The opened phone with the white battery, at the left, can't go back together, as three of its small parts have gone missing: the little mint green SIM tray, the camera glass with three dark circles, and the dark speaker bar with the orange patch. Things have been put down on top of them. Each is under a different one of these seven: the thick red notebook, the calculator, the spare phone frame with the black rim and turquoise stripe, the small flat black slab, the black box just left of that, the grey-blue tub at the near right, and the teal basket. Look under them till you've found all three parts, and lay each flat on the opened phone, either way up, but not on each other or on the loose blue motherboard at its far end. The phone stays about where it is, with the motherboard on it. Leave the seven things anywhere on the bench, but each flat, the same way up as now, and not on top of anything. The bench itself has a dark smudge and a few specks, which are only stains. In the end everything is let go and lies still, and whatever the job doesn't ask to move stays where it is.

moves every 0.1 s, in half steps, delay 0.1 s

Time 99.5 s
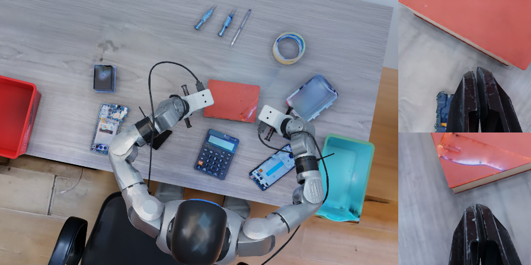C586 R547867289450583526546500589000e568813233 L495868299541590515533501406000e445814264

R500476504 L494472507502502495540
R498482505 L489478509503502497540
R498484505 L482480514503502497533
R498484505 L483480516505504496514
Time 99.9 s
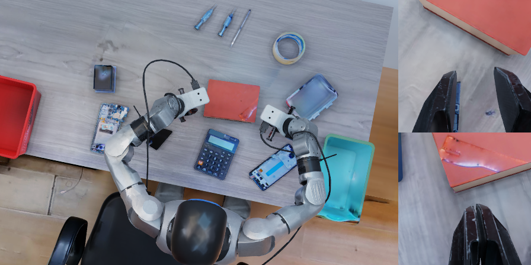C586 R547864289450583526546500589000e569811233 L491866300541590514534499406035e443812264

R500482504 L479484518506504498500
R498482505 L476484519
R499482507 L477484517
R498484505 L481484517
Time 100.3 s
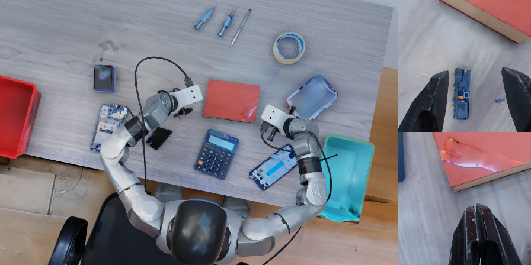C586 R547863289450583526546500589000e569810232 L486864301542590514533499406043e440810263

R498486505 L483486516
R498488505 L485488515
R498488505 L485488515
R499488507 L485488515
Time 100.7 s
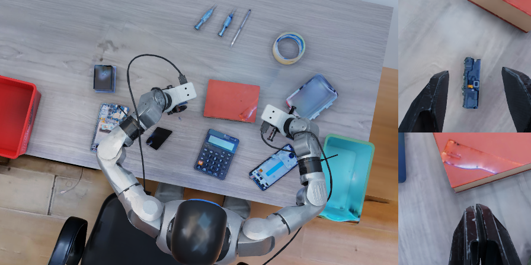C586 R547862289450583526546500589000e569810232 L482864303542590514533500405043e438809262

R499488507 L489490514
R498488505 L488490512
R498490505 L490490511
R498488505 L491490510
